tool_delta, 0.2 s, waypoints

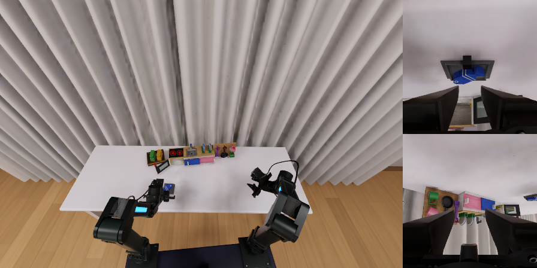R 278 863 426, -53 66 53, -71 0 -70, 42. L -232 953 403, 4 76 65, -100 0 7, 29. Camera 1016, 0 73 68, 100 0 0

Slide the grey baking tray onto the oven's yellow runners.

R500500500500500500501 L509499500499500499499
